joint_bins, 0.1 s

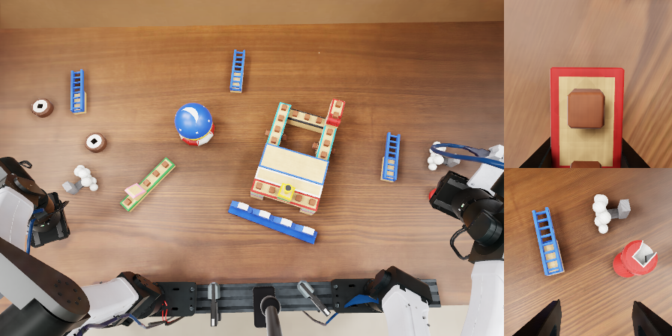R joints -30 48 47 -53 -2 -2, 201 -363 194, 51 -28 -82, -47 -88 1, 47. L joints 44 88 47 -41 -19 -68, 154 475 54, -13 31 -94, 92 39 0, 31. Camera 61 29 780, 30 -1 -95, -2 -100 0

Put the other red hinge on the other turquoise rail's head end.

128 128 128 128 128 128 130 127 128 129 128 128 129 0
